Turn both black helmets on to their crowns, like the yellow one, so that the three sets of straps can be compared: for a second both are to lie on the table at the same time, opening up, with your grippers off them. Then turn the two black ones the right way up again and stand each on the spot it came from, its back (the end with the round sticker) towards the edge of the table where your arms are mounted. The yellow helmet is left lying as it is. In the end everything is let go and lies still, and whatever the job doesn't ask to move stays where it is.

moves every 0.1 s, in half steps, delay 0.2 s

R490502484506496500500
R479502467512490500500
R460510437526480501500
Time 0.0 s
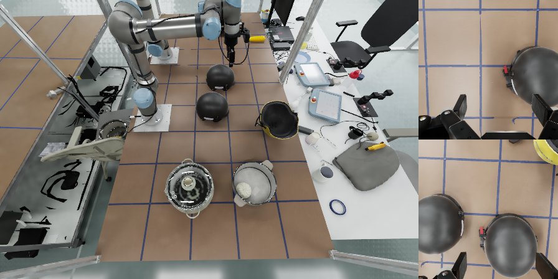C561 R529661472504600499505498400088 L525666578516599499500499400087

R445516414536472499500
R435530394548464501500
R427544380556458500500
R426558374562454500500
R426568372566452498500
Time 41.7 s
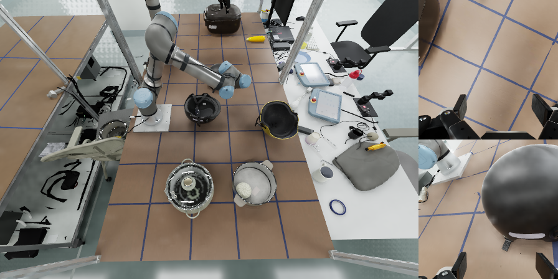C561 R516719492456565563589541521088 L533666637515599506542499409087

hold
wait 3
R498482498498504500500
R496464496494506502500
R490428492486512502500
R486398490480518503500
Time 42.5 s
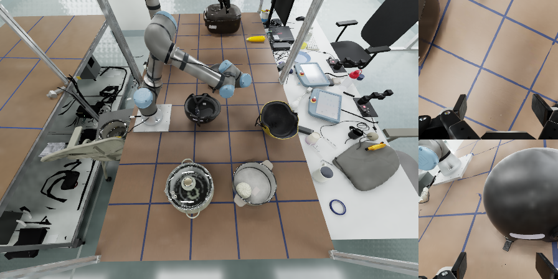C561 R516717492457565563589540520088 L533666637515599506542499409087

R478368485468528505500
R471348481460536505500
R465352477452544505500
R459360473446548508500
R455384473444552508493
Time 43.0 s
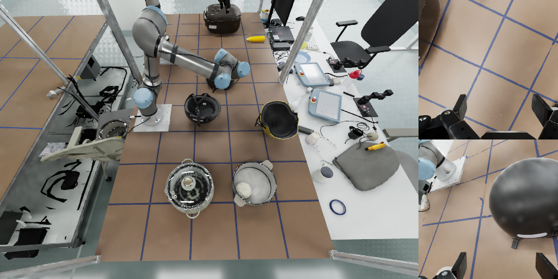C561 R513700489463573558590544502088 L533666637515599506542499409087

R453406471442554508493
R453432471440554508488
R453452469440554508488
R453472469440554506486
R453488467440554506489
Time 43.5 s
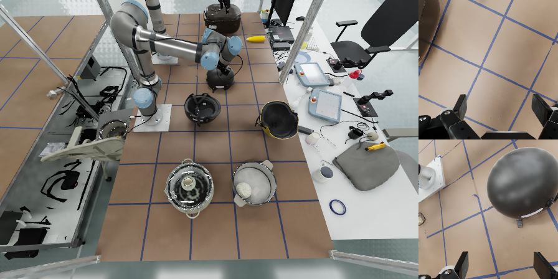C561 R506684485473587542584543466081 L533666637515599506542499409087

R451504467440554506486
R451514467442554506489
R449528467442554508487
R449536465442554508489
R449548465440554508490
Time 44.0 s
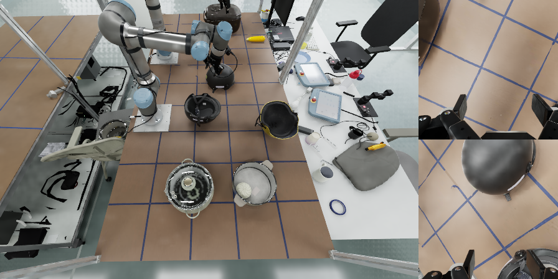C561 R499684480478596520568530433067 L533666637515599506542499409087

R447558466440552508492
R447568466440552506493
R445578464440552506500
R447580466444550506500
R449584467448546505500
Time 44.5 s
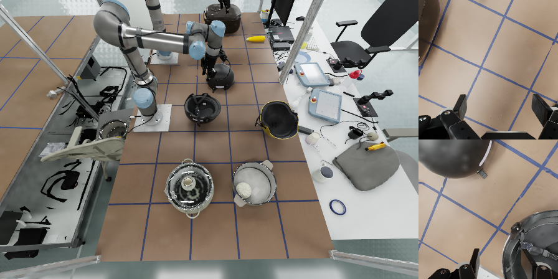C561 R491691475477597496545508411056 L533666637515599506542499409087

R455582471458536505500
R459578475470526503500
R467564481480516503500
R474552485488510502500
R482536491494506500500
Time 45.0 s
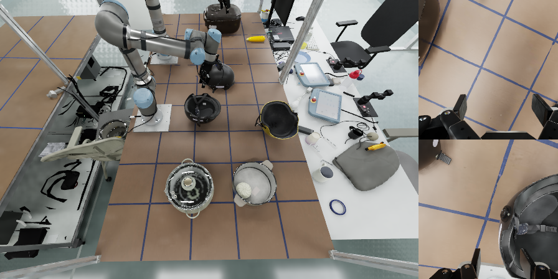C561 R484703470472594480527487404055 L533666637515599506542499409087

R488524494
R494516498
R496508500
R498504500
hold
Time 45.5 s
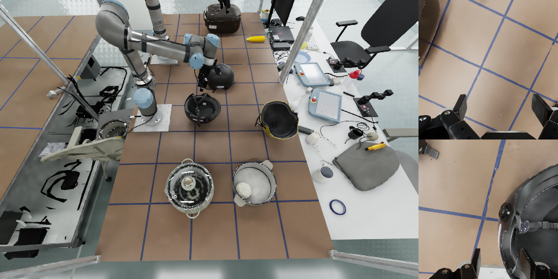C561 R482707469471593478525485404055 L533666637515599506542499409087

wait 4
R494518486
R487534472
R481558469
R475576467
R473584471
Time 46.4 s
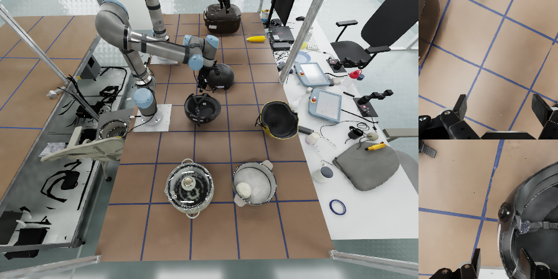C561 R481710467471593478524485404055 L533666637515599506542499409087

R473588475
R475576481
R480564485
R486546488500500502491
R490532492500500502491
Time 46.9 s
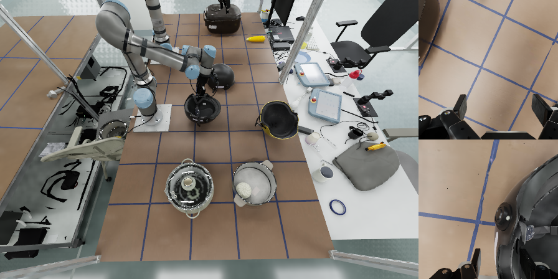C561 R477722463472593478524485404055 L533666637515599506542499409087

R494520494500500502467
R496514496500500502467
R498508498500500500460
R498504498500500500460
R498502500500500500464
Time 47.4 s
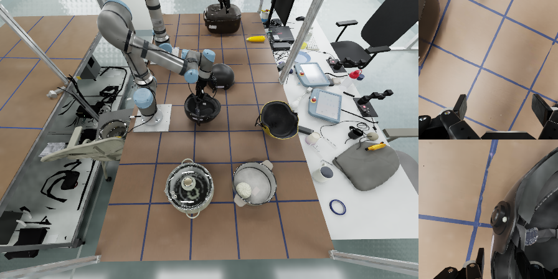C561 R476725462471593478524485404037 L533666637515599506542499409087

R498498500500500500469
R498484500500500500469
R498470500500500502469
R498460500
R500452500
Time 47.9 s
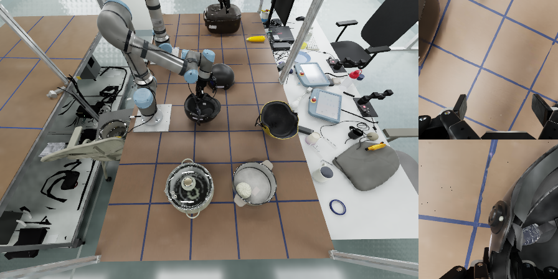C561 R476725462471593478524485404031 L533666637515599506542499409087

R502462500
R502472500
R502484500
R502490500
R502494500
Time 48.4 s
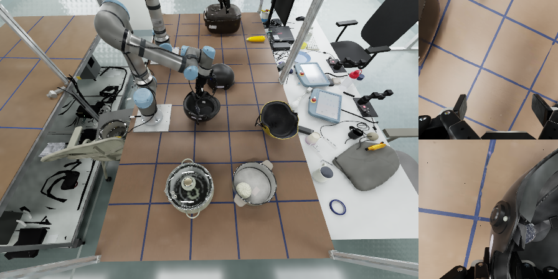C561 R476719462471593478524485404030 L533666637515599506542499409087

hold
hold
hold
hold
hold
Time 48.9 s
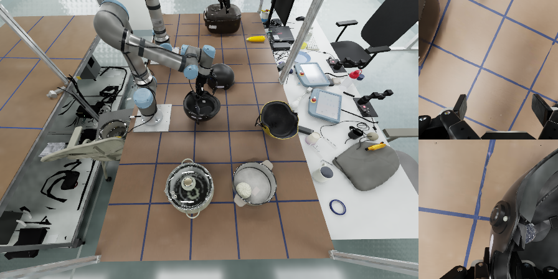C561 R476719462471593478524485404030 L533666637515599506542499409087

R500494504508500500490
R500486508516500500490
R502470514532500499490
R505456520544502499490
R507442526558502498490
R509434532568502498490
R509430536576502498490
R511430538580504498490
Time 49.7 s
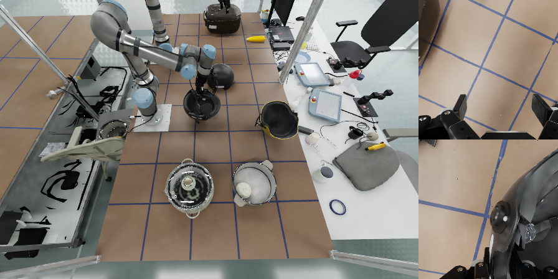C561 R477713465471596498523505403030 L533666637515599506542499409087

R513432538582504498490
R513436536582504498490
R515442536584504498490
R515446534584504498490
R517452532584504498490
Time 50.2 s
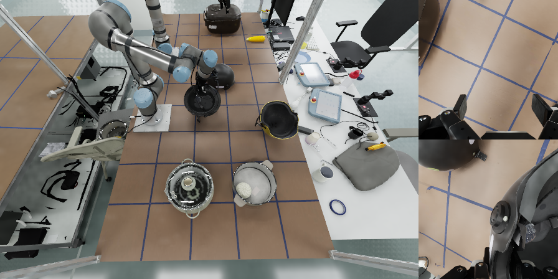C561 R478703470471588538522544413030 L533666637515599506542499409087

R517458530584506498490
R517464526584506498490
R517468522582506500490
R517474520582506500490
R514478516582506500490
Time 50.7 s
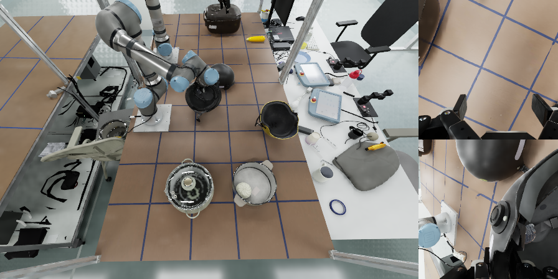C561 R480697475473564572521577440030 L533666637515599506542499409087

R514484514584506500490
R514488510584506500490
R514494506584506500490
R514500502584506500490
R512508498584506500490
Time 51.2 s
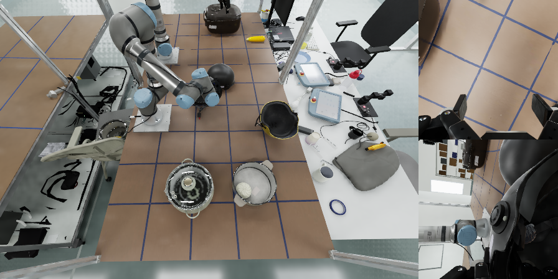C561 R482694477474528592520595477030 L533666637515599506542499409087

R512514496584506500490
R510526492584506500490
R508534488584506500490
R509538472570504500490
R511540458558504500490
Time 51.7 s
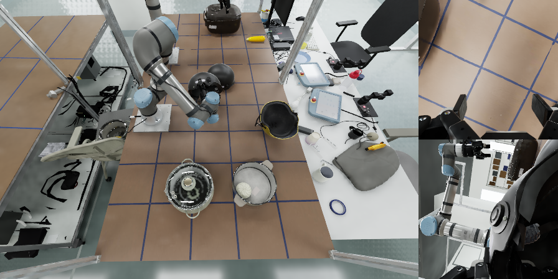C561 R483696476476486596521596519030 L533666637515599506542499409087

R516538438536502501490
R520534421518502501490
R521534411504500500490
R521532405496500500490
R521536405490498500490
